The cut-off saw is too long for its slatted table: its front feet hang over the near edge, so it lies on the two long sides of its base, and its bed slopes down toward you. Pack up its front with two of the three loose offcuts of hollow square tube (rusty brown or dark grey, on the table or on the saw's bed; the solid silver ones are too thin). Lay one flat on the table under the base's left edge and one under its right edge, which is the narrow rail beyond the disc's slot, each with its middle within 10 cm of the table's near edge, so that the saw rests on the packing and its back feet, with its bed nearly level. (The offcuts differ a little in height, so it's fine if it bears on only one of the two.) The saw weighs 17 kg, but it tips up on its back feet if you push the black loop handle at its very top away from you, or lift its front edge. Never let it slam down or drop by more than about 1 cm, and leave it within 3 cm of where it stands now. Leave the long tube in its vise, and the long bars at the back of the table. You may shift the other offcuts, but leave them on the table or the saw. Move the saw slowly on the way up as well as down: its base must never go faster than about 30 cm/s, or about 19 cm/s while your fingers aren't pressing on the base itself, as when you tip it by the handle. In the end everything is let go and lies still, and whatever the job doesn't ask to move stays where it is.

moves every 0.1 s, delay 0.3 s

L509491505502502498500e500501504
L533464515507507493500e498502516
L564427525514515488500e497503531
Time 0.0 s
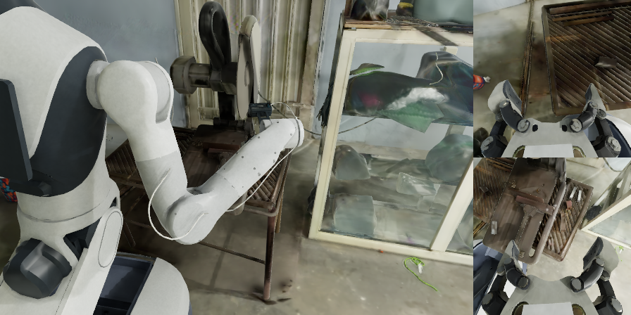C533 R517631477488559580599502514127e468619380 L355657537529561574593501462126e318614415

L590393525520522483500e496502546
L603369510524528481500e496498556
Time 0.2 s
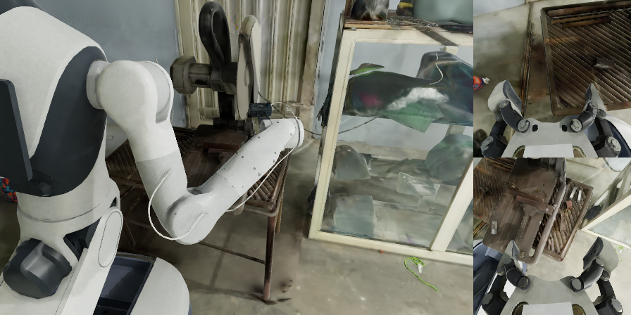C533 R517631477488559580599502514127e468619380 L360652540535558574591498459126e318614418

L563417500515518489500e497498535
L561413484515520490500e497494538
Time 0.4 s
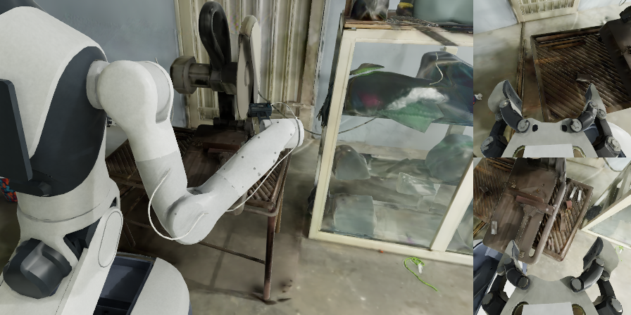C533 R517631477488559580599502514127e468619380 L378631545552542574584493446126e317614426

L578390460519529487500e495489551
L556415468516521490500e498491537
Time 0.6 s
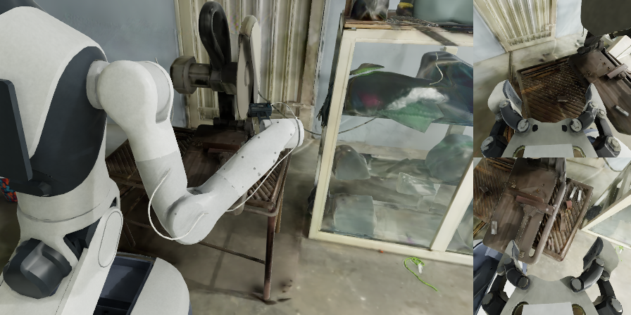C533 R517631477488559580599502514127e468619380 L394610545567526570573494432126e316614435

L545431456513521493500e497488535
L549423435514527492500e495482542
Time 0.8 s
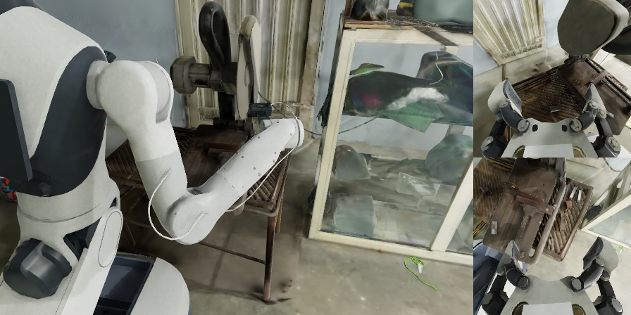C533 R517631477488559580599502514127e468619380 L409589539581511557558496419126e315612442

L546419424516529492500e496479545
L530448437512522496500e497481534
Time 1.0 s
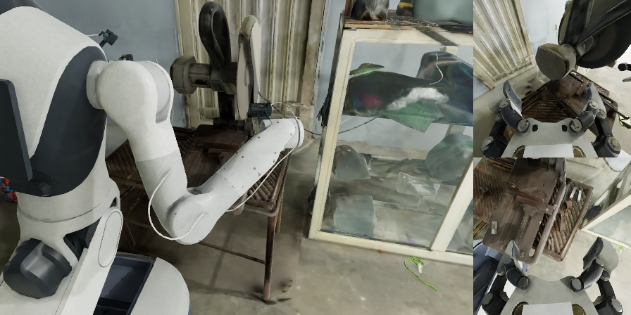C533 R517631477488559580599502514127e468619380 L418577532588504547547499412126e315610451

L516472461508513499500e498488520
L506490483503506500500e499495509
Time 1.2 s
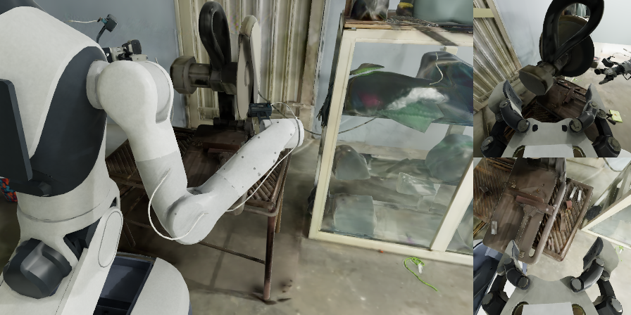C533 R517631477488559580599502514127e468619380 L428559516596493526527507404126e314606459

L501498496
hold
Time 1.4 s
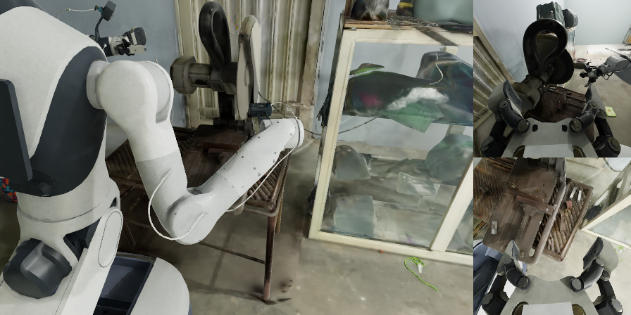C533 R517631477488559580599502514127e468619380 L432553507598491516517512402126e313603463

hold
hold
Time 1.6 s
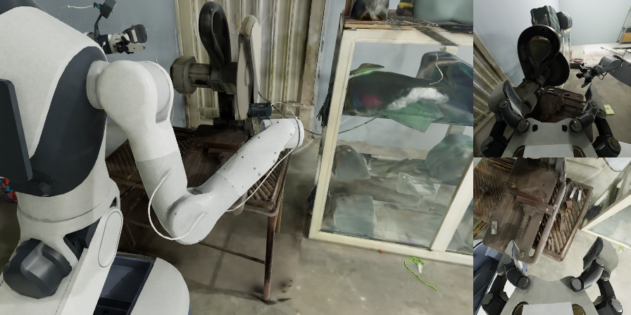C533 R517631477488559580599502514127e468619380 L432552506598491515516513402126e313603464

R501504502500500500460 L506500500500500500460
R502508504500500500460 L511499501500500500460
R502513507499500500460e507496493 L519498503500500500471
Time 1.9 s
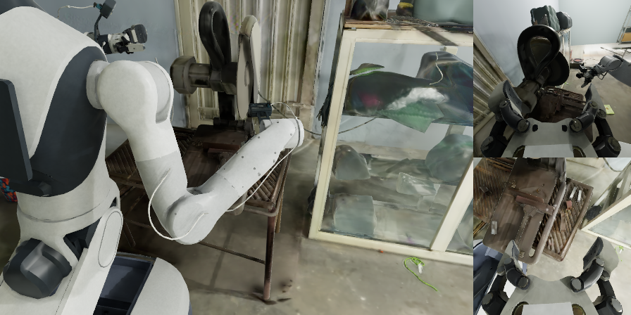C533 R517631477488559580599502514127e468619380 L432552506599491515516513402126e314603465

R502515508499500500460e510494490 L524498504500500500490
R502520506498499500472 L527498503
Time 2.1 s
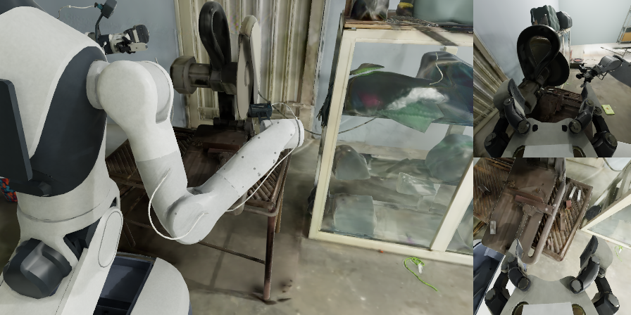C533 R518632477488559580599501514096e468619380 L434552506599491514516513402094e315603465

R503521508499500500486 L527498503
R503519510e509496498 L526497503
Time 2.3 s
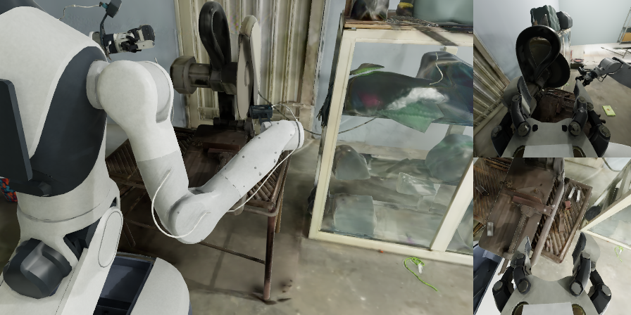C533 R519635479489560580599501514070e470618379 L439552507598491515516513402085e319602467

R502519511499500501500e513493494 L526497503
R503523507497499500500 L527497503
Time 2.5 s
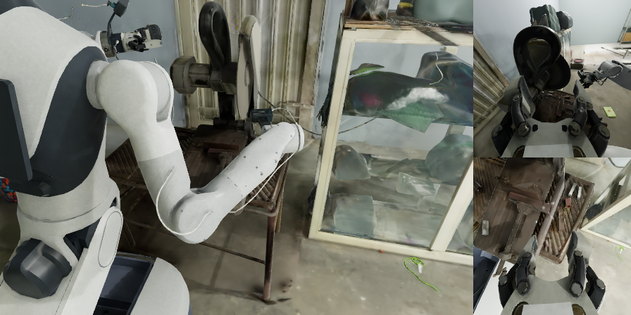C533 R520639480489561579599500514057e471618379 L444552508598491515516513402085e324602469

R503521508 L527498503
R503519510e512495499 L527498504
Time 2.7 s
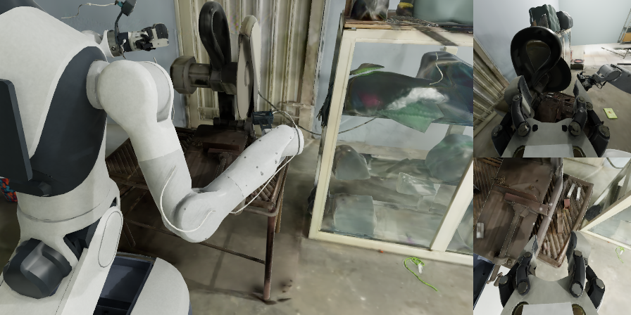C533 R521643483489560579599501513057e472617379 L449551508598491515516513402085e328601471

R502519510499500500500e516492496 L526498504
R503523507497500500500 L526497504
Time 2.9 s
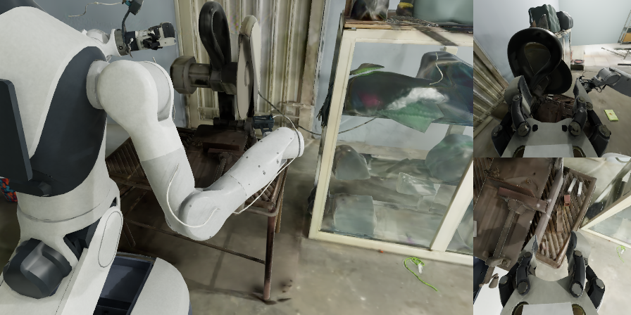C533 R522647484489561578599501514057e474617379 L455550509599491515516513402085e333599472

R502522508 L527497503
R503520510499500500500e515493502 L527498503
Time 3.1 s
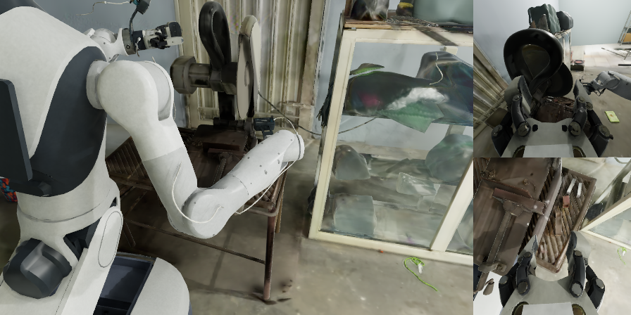C533 R522650487489561578599500513057e476616380 L460550510599491515516513402085e337598473

R503519510e520490499 L527498503
R501514503 L516499503
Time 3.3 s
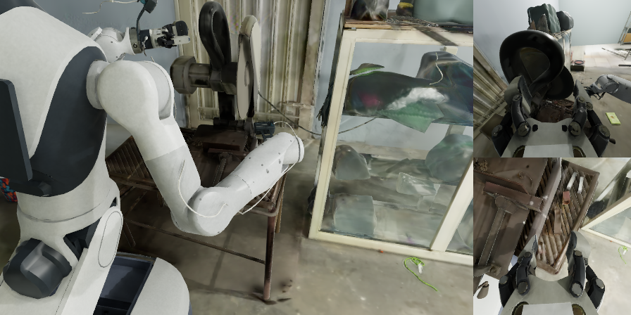C533 R523655488489562578599501513057e478615380 L465549511598491515516513402085e341596474

R500513503 L514499502
R503512506499500500500e513493502 L515499503
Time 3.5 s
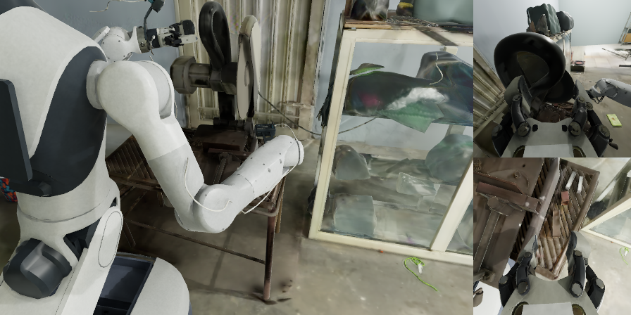C533 R524658491490562578599501513057e480614381 L470549511599491514516513402085e345595475

R502512506e515491501 L516498501
R501508502 L510499501
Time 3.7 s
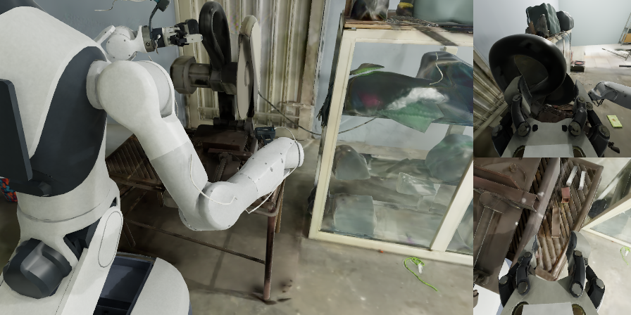C533 R524660491490563577599501513057e483613381 L473549512598491515516513402085e348593476

R500508501 L508499501
R502506503 L508499502
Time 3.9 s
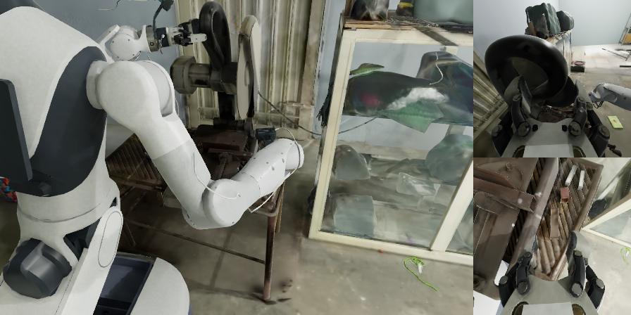C533 R525662492490563577599501513057e485612381 L476549512599491514516513402085e350592476

R501506503e511492499 L508499501e502492506
R500505503e512491498 L507500501e500492507
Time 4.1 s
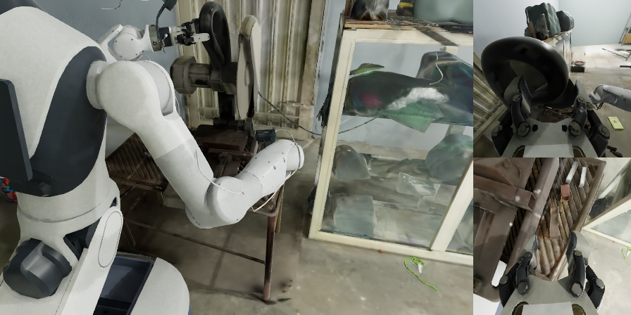C533 R525664493489563577599501513057e486611382 L478549512599491514516513402085e351591476

R500507500498499499500 L506501501
R499507500 L506500501
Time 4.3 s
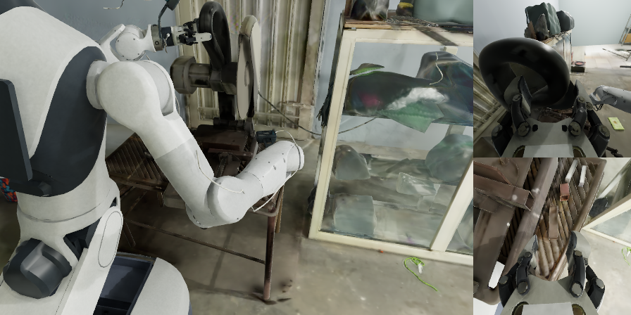C533 R525665494490563577599501512057e487610382 L479548512598490514516512402085e352590477

R501504502 L506499501
R501504502 L506499501
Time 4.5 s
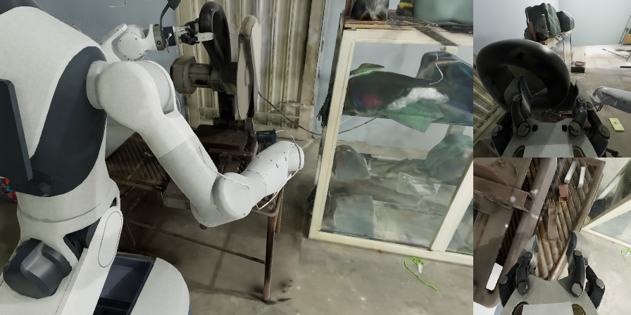C533 R525666494489564576599501513057e489609382 L480548513599491514516513402085e352589478

R501502502e507495500 L504500500
Re506495498 Le498497504
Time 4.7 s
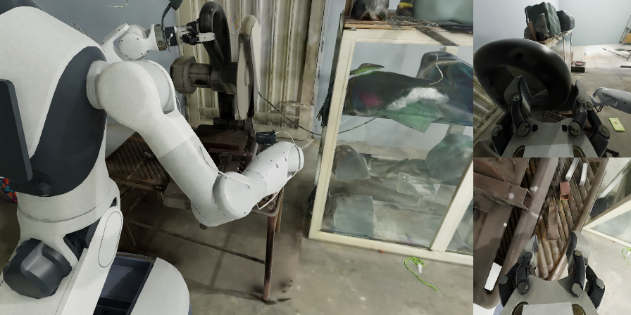C533 R525667494489564576599501513057e489609382 L481548513599491514516513402085e353588478

Le497497504
R499502499
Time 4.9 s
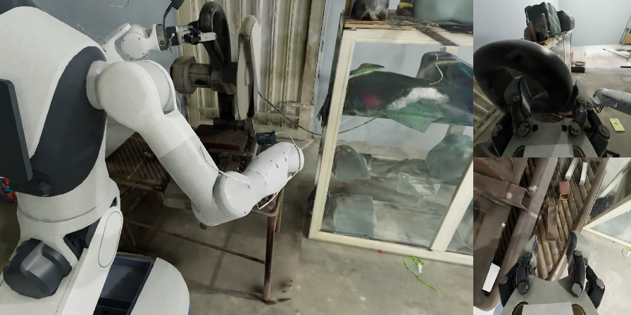C533 R526667495490564576599501513057e490609383 L482548513599491514516513402085e353588479

hold
hold
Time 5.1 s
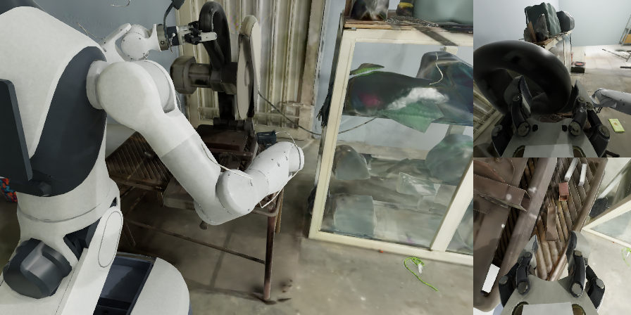C533 R526667495490564576599501513057e490608383 L482548513599491514516513402085e353587479

hold
hold
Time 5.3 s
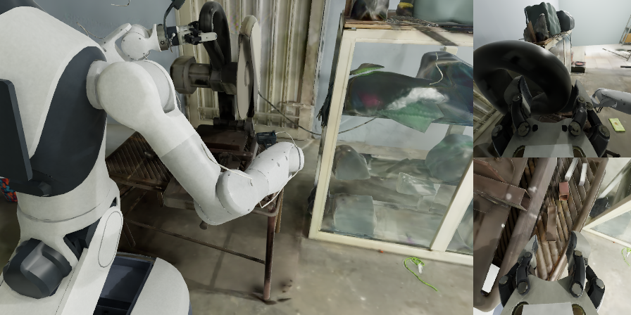C533 R526667494489564576599501513057e490608383 L482548513599491514516513402085e353587479

hold
R500504501 L500500504
R499507503 L501500508
R498511505500501500500 L502498512
R497513506 L502496512499500500500
R497509503 L501496507
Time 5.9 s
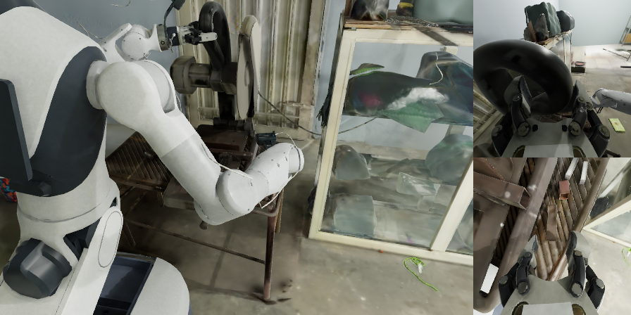C533 R526669495490564576599500513057e490609383 L483549514599491514516513402085e353587480

R499507503e503498502 L501496507e499492507
R499508503e504498503 L501496507498500500500e498491508
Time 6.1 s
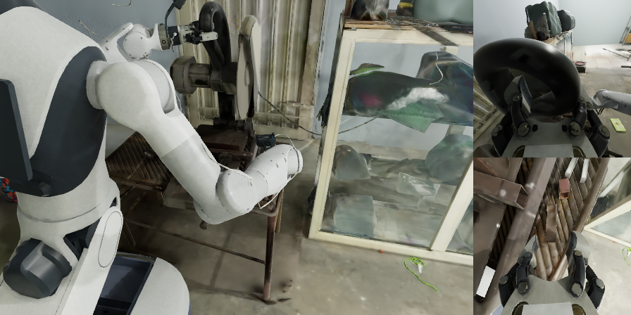C533 R525672496490564576599500512057e490609384 L483548516599491514515512402085e354586480

R499509502 L501497508
R499506502500501500500 L500498506
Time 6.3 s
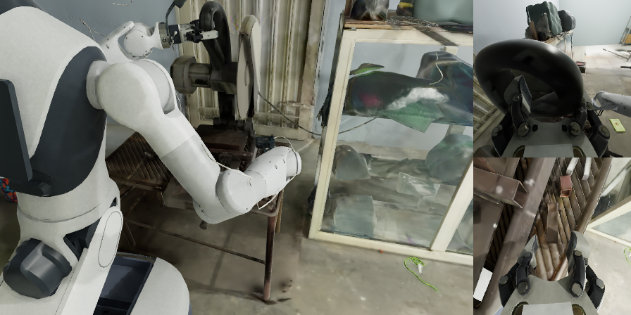C533 R525673496490564576599501512057e490609385 L483547517599491514515511402085e354584481

R500505502 L500499505499499501500
R499505501 L500498506
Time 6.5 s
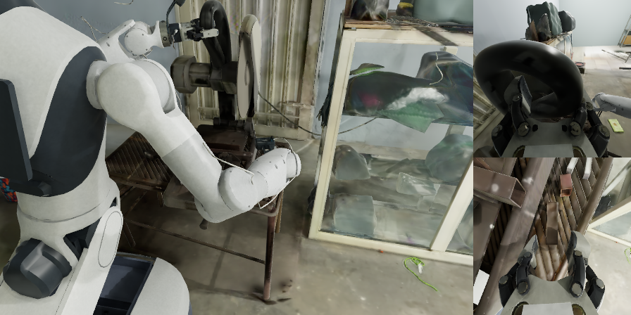C533 R525675496490564576599501512057e491609386 L484547519599491514515510402085e354583482

R499505500 L500497507498499500500
R499505501 L500497506
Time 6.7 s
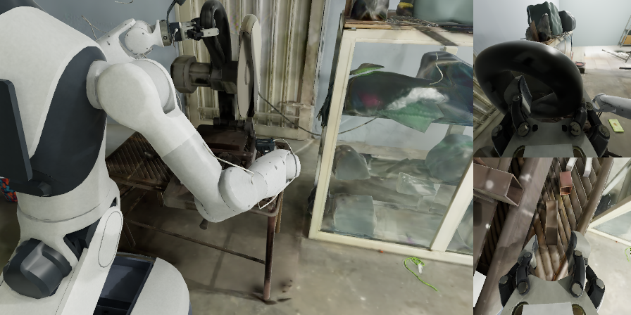C533 R525676497491564576599500511057e490609386 L484547519599492514515510402085e354582483

R498506501 L500498506e498492506
R498503501 L500498505e497493506
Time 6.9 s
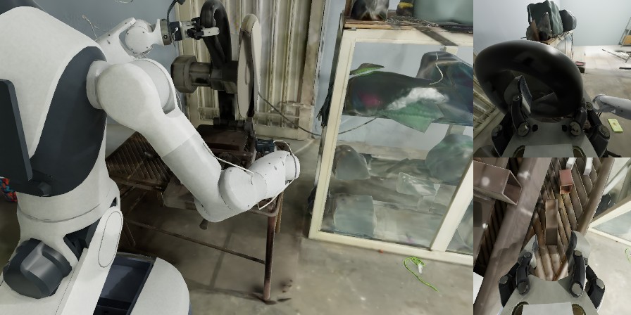C533 R525677497491564576599500511057e490610386 L484546520599492515515509402085e354582483

Re503497500 L499499503
Re504497500 L499500502
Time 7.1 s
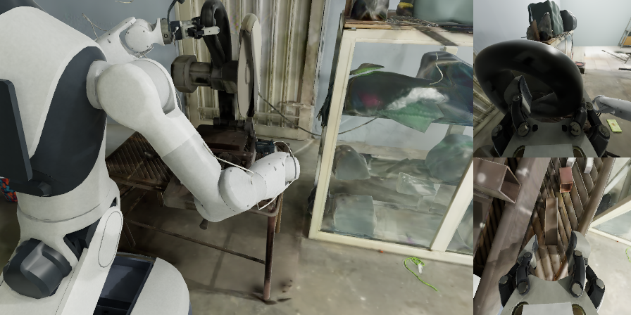C533 R525678497491564576599500511057e490610387 L484546521599492515515508401085e354581484

hold
hold
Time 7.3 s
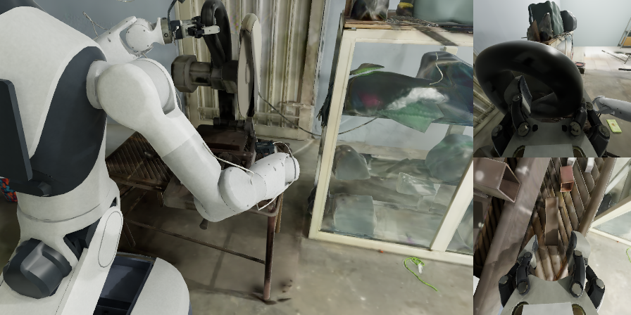C533 R525678497491564577599501511057e490609387 L484546521599492515516508402085e354580484

hold
hold
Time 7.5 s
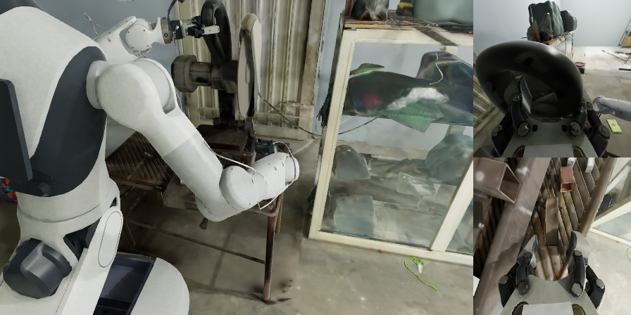C533 R525678497491564576599500511057e491609387 L484546521599492515516508402085e354580484

hold
R500500500500500500460 L498499505
R500500500500500500460 L497498509499500501500
R500500500500500500460 L497498511
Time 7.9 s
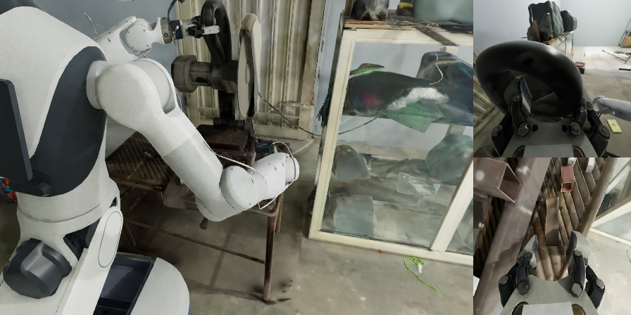C533 R525678497491564576599500511057e491609387 L484546521599492515516508402085e354580484

R500500500500500500474 L496498511
R500500500500500500475 L496499510
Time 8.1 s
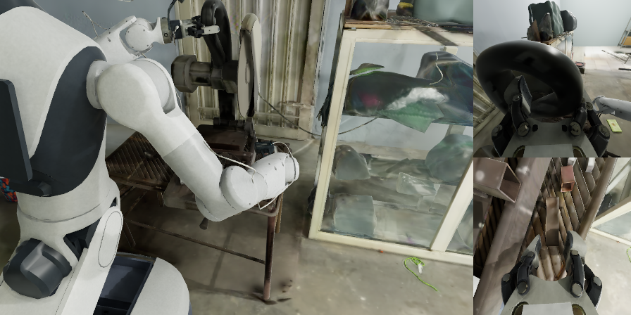C533 R525678497491564576599501511026e491609387 L484545522599493514515508401085e354579485

R500500500500500500475 L496499512
R501498498 L495498514
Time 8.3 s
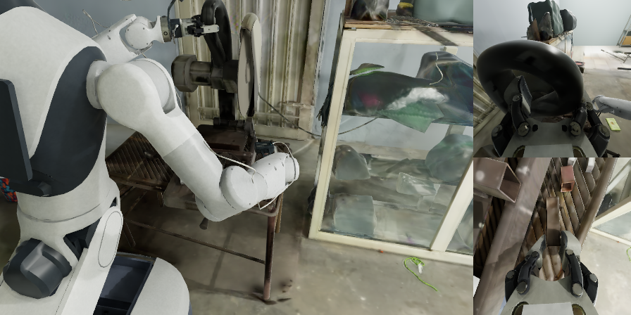C533 R525678497491564576599501511026e491609387 L484545522599493514514508401085e354578485

R502495496500498500490 L494498516
R503492491500496500490 L494497518498497499500
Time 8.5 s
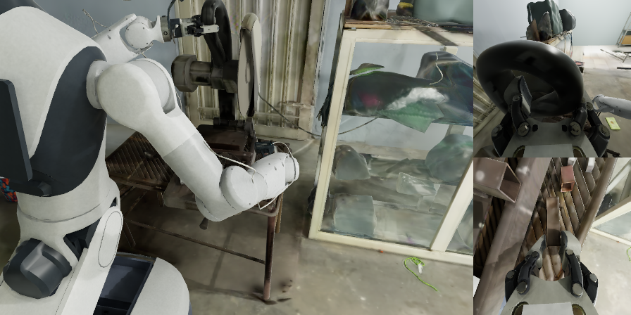C533 R525678497491564576599501511026e491609387 L484545522599493513513508401086e354578485

R504490489500495500490 L494497520498497499500e496493506
R503493486500494500490 L494496523498496499500e497491506
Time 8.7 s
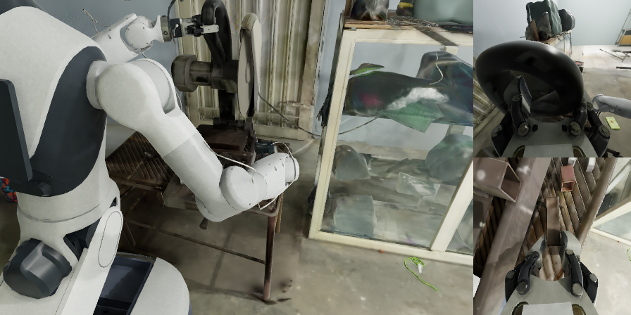C533 R524678496490564576599501513026e492608386 L484545522599494512512509401086e354578485

R502496485501493499490e515484491 L495495525498495500500
R502499482500492499490e517481492 L495495526497495500507
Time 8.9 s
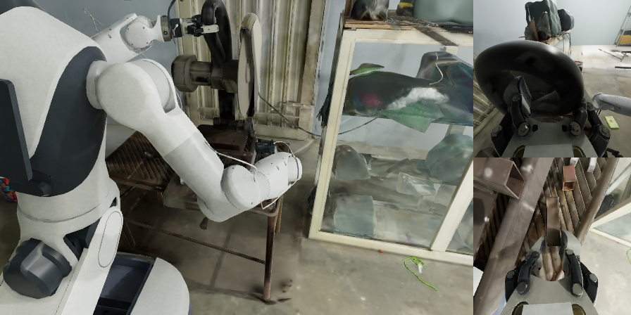C533 R525676493487564575599501516026e493607385 L484545522599493510511507401087e354577486

R499503480499491500490 L495494527497495499500
R499503481499491500490 L495494527497495499500
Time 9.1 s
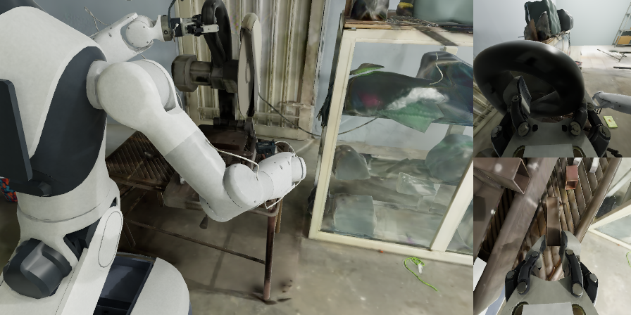C533 R525674491483563576598501521026e495604383 L484545524599494511511507401088e354576487

R500502482500491500490 L495494527497495499500
R501501483500492500490e516480500 L495494526498496499500
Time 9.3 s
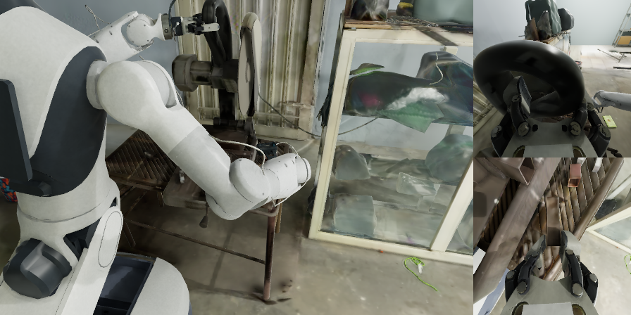C533 R525675487478563574596501528026e498601382 L485544525599495511511506401088e354574487

R501502482499492500490e518478501 L495495526497496499500
R500503480498491499490 L495495526497495499500
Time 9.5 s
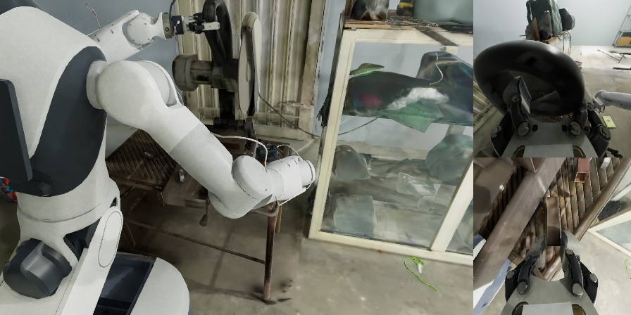C533 R525675484473563573594501534026e500599382 L485544527599495511511505401088e355573487

R499503480499491500490 L495495526497495500500e499489505
R500502482500491500490 L495495526497496500500e499488506
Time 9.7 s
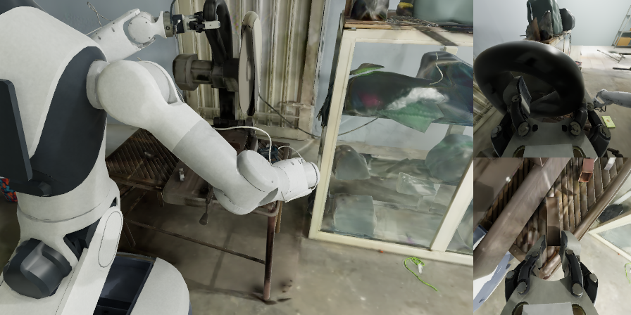C533 R525675481469563572592500539026e503595382 L485543528599495511511504401088e356572488

R501502483500492500490e513483507 L495495525498496499500
R501500484500492500490e514481509 L495495525498495499500
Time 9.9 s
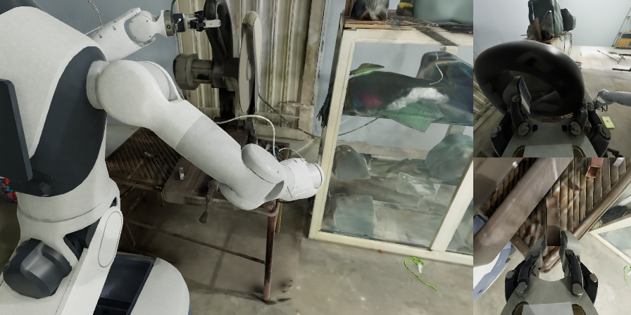C533 R524675477464563569589501545026e505593382 L486543530599496511511502401088e356570488

R500502480499491500490 L495495525497495499500
R499503481499491500490 L495495525497496500500
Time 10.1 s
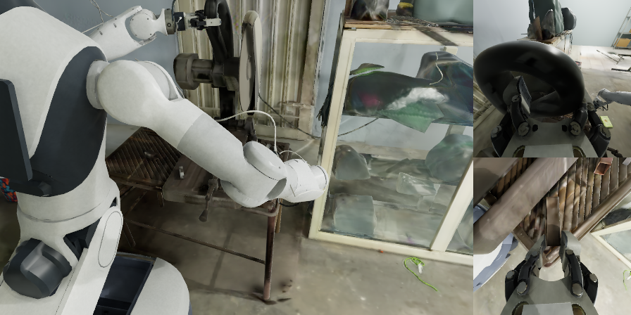C533 R524675474460562568586501550026e507590383 L486543532599496511511502401088e357569489

R501501483500491500490 L495496524497496500500
R501500485500492500490 L495496523497496499500
